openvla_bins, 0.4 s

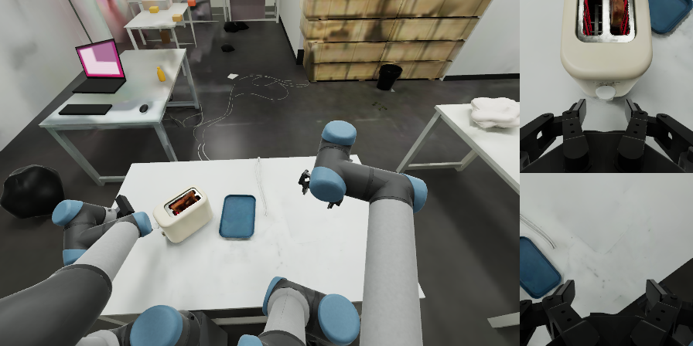R 194 88 744, 1 64 77, 79 47 -40, 85. L -463 213 887, 35 35 87, 67 55 -49, 49. Camera 973, -1 -66 -75

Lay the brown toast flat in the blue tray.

128 128 128 128 128 128 255 128 121 120 125 123 130 132
